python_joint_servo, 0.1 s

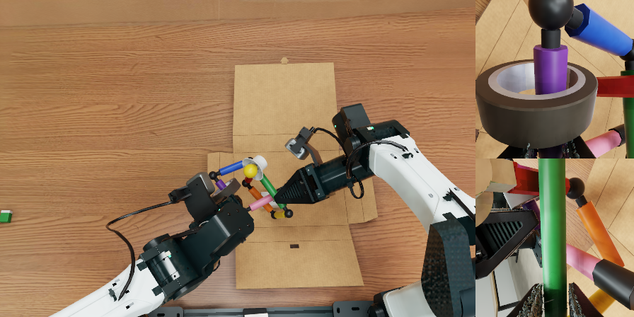R joints 13 95 60 -61 -62 -17, 223 -51 147, -23 85 -46, 29 -39 -87, 13. L joints -55 62 35 -21 -22 -80, 218 43 134, 66 -30 -69, 31 -73 61, 14. Camera 20 33 895, 36 0 -93, -3 -100 -1
right.servo_j([0.226, 1.651, 1.043, -1.070, -1.090, -0.300])
right.gripper.move(0.013)
left.servo_j([-0.965, 1.077, 0.611, -0.368, -0.378, -1.401])
left.gripper.move(0.014)

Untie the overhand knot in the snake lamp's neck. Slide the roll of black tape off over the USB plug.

right.servo_j([0.213, 1.714, 1.054, -1.104, -1.132, -0.448])
right.gripper.move(0.000)
left.servo_j([-0.857, 0.990, 0.543, -0.322, -0.250, -1.132])
left.gripper.move(0.000)
